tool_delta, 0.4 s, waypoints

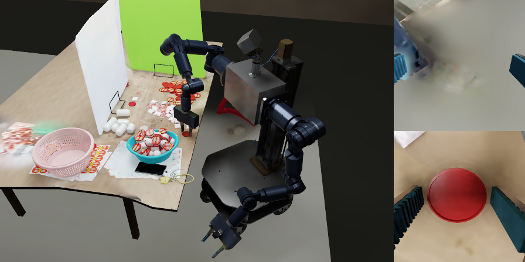R -61 1252 1430, 0 100 0, 75 0 -66, 58. L 62 1464 808, -63 69 -36, -49 1 87, 92. Base. Head -52 41. Camera 1266, 0 66 76, 100 0 0

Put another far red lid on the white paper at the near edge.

R501501498500500500497 L500500500500500500499 B500500500 E501500
